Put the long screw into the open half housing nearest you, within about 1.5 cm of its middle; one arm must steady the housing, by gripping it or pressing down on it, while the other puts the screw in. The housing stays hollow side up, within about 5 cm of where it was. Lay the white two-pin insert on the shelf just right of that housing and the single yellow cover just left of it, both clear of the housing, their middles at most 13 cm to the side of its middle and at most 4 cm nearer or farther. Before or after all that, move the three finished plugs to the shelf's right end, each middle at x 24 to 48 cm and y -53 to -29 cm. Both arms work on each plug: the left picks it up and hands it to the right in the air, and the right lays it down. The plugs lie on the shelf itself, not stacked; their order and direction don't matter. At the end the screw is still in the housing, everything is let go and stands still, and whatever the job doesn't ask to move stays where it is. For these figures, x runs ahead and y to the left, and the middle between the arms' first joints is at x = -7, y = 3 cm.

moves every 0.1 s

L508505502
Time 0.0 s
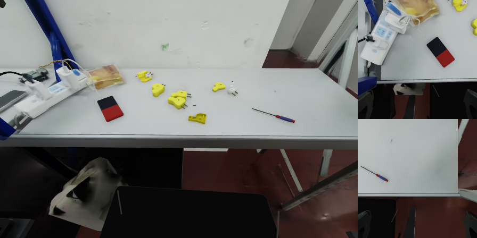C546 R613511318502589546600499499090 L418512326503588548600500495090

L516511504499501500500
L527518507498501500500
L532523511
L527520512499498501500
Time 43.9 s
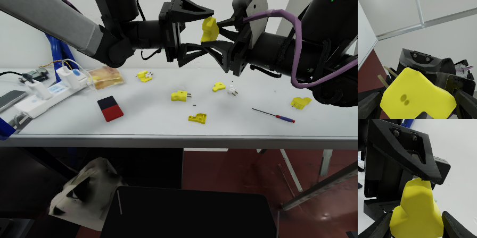C546 R516529340421496561554449567046 L517527339599493486490403477072

L500501499500501500516
R500498500 L499503499
R500497500 L499503499
R500497500 L499503499
R510498493 L488504501
R519500486 L476506503
R533504482499500497490 L468516505501500504500
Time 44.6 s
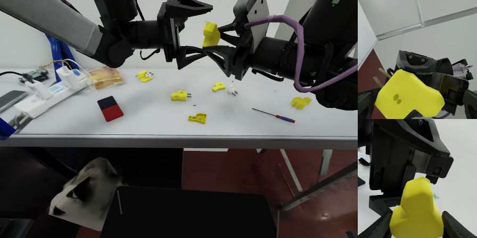C546 R517531339421498561553450568046 L517527339599493485489403477088

R542502482498500496490 L462525508501499507500
R541498487499500495490 L465522507503499507500
R540505488495498490490 L475515502505499510500
R538516487490496485490 L484510497507499514500
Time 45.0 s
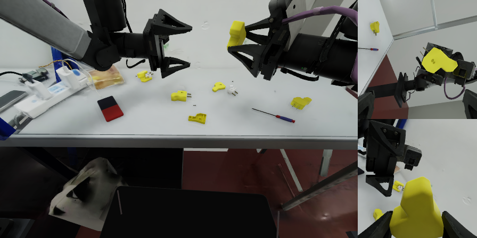C546 R532530336423504563553449568046 L506537344599502489500403477088

R533520488489496485490 L489505495507499513500
R533527487487495484490 L490508496507498515500
R534534486485495482490 L491512500506497517500
R530530487486495484490 L492511501505497516500
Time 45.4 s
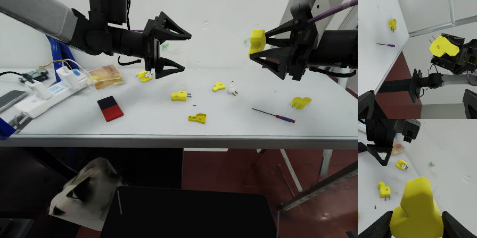C546 R544535335425523562546450574046 L505541344598518491515405473088

R531524487487495483490 L491511501506496517500
R532521487487494483490 L490511501506496518500
R530517489489495485490 L491507500506496515500
R532520486488494485490 L492507499506497516495
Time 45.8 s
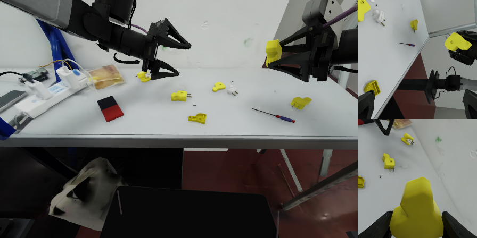C546 R555539335430541558538453579046 L503546345594534497532410470087

R533523485486493484490 L492508499506497517495
R529519486488494486490 L493505499506497515500
R530520485487494486490 L492506500506497516500
R532526484485493485490 L492510500506496518500
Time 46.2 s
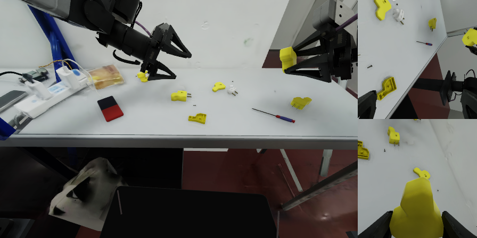C546 R564542335436555553531455584046 L502550346588547500545416468083

R529525485486494487490 L493506500505497515500
R530525485486494486490 L493508500505497516500
R532526484485494485490 L491512501505496518500
R530522487487495486490 L492512501504496516500
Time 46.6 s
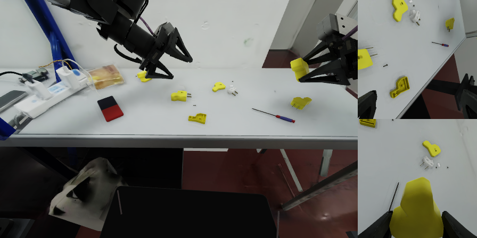C546 R576548335445571543522462590046 L501552347579561507559428465083

R534524487486496485490 L492516501504496517495
R535525485485496484490 L491521502503496519495
R532522487486496487490 L492520502502496517500
R534523486486496486490 L492524502502496519500
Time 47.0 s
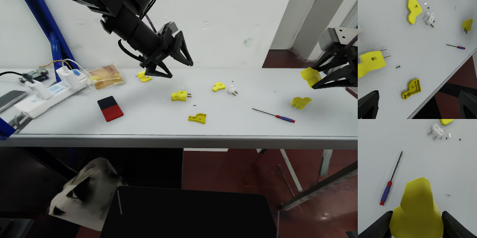C546 R586554335456583534516470594046 L501554348569571514570439463079

R536525485485496485490 L490527501502495521500
R531521487486497486490 L490525501502496518500
R533523487485497485490 L490525501502495519500
R535524486484497485490 L489526502502495520500
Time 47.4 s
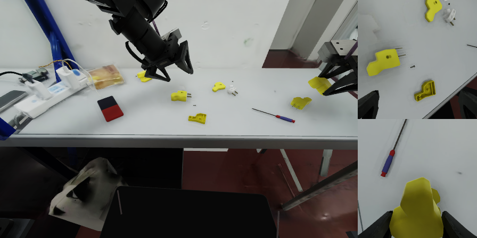C546 R596559335469592524511478597046 L501559349556581519580453464079

R532522486486497487490 L490523503502495518500
R533525486485497486490 L490524502502495519500
R534526485484497485490 L488525501502495521500
R530523487486498487490 L489522502501495519500
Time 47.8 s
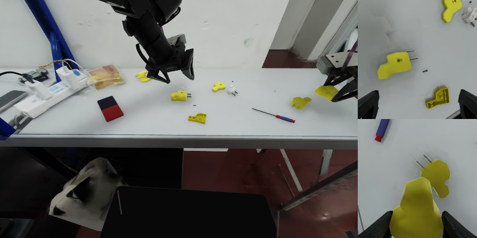C546 R606566336483598514507487599046 L501564351543587524588467465079

R528525486485498487490 L488522500501495519500
R524524485486498487490 L486522500501495518500
R522524487487498488490 L486521500501495517500
R518521486488498490490 L487519499500495515500
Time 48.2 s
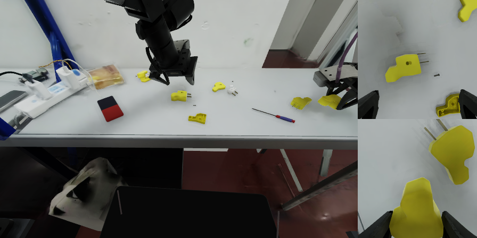C546 R613573335496600504505496600046 L501567352530591529592481466079

R512518488491498494490 L488518499500495514500
R507515491494498497490 L488516499500495513500
R503514491495499499490 L489515499499495512500
R501514490496499500490 L489515498499495511500
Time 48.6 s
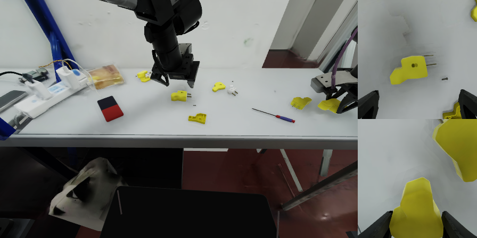C546 R616577335501600502505498600046 L500569353521593531594489468079

R500515488495499501490 L489514498499495511500
R499517486495499502490 L488515497499496511500
R499518484494499502490 L489514498499496510500
R499517483493499502490 L489513497498496509500
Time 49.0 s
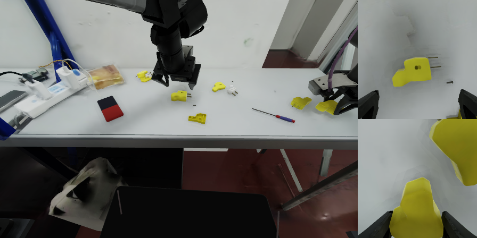C546 R616579336502600503505497600046 L500571353515593533595495470079

R499513484494499502490 L489512497498497508500
R499511484494499502490 L489510496498497506500
R499509484494499502490 L490510496498498505500
R499509483493499502490 L491509496498498505500
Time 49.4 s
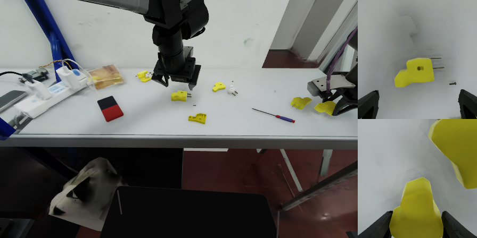C546 R616580337502600504505496600046 L500571353513593533596497471079

R499509483493499502490 L491509496498498505500
R499508483493499502490 L491509496498498505500
R499508483493499502490 L492509496498498504500
R499508483493499502490 L492509496498498504500
R499507483494499502490 L492509496497498504500
R499507483494499502490 L492509496497498504500
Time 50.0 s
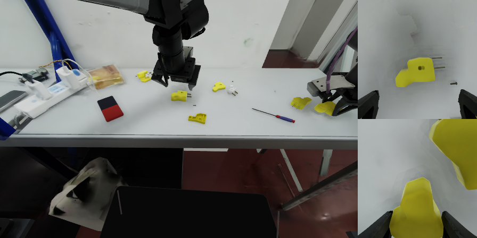C546 R616580336502600503505496600046 L499571353512593534596498471079

R499507483494499502490 L492509496498498504500
R499507483493499502490 L492510496498498504500
R498507483493499502490 L492510496498498504500
R498506484494499502490 L492510496498498504500
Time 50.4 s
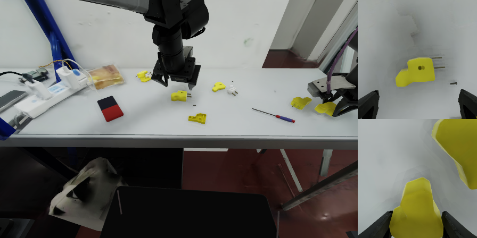C546 R616581336502600503504497600046 L499571353512593534596498471079

R498506485494499502490 L492510496498498504500
R498506485494499502490 L492510496497498504500
R498506486494500502490 L493510495497499504500
R498506486494500502490 L495509496498499503500
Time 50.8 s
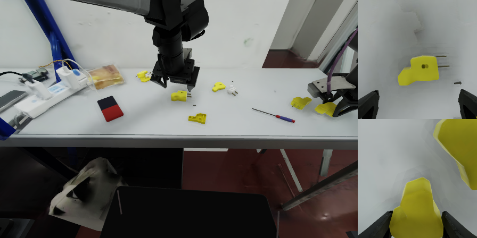C546 R616581336502600503504497600046 L498573353510594533596500472079

R498506486494500502490 L496505497
R498506486494500502490 L497503498
R498506486494500502490 L497503498
R498506486494500502490 L497503498
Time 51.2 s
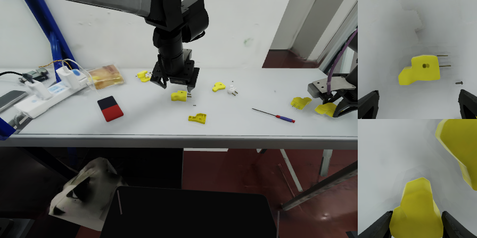C546 R616581335502600502504498600046 L498573353509594533596500472079

R498505487495500502490 L497503498
R497503490497499501490 L497503498
R498501495 L497503498
R498500498 L497503498
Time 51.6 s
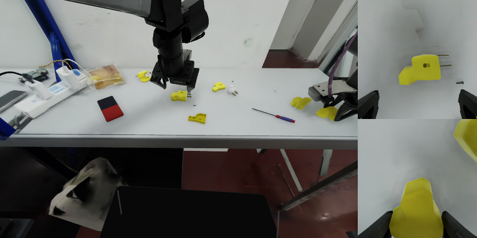C546 R616582333501600498504502600046 L498573353509594533596500472079

R498499498 L498502498
R498499498
R498499499
R498499498
R498499499
R498499499
R498499498
R498499498
R498499498
R499500499 L501507504
R499500500 L502514506
L503519508
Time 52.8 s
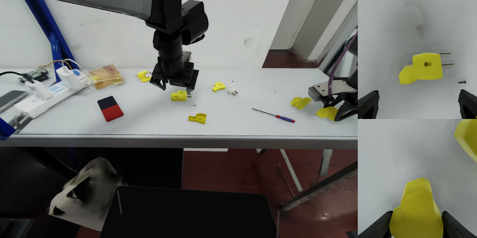C546 R616582333501600498504502600046 L498574352508594532596501473079

R499500500 L503518507
R500500500500500500524 L503518508
R500500500500500500524 L503514508
R499500500500500500516 L504513509
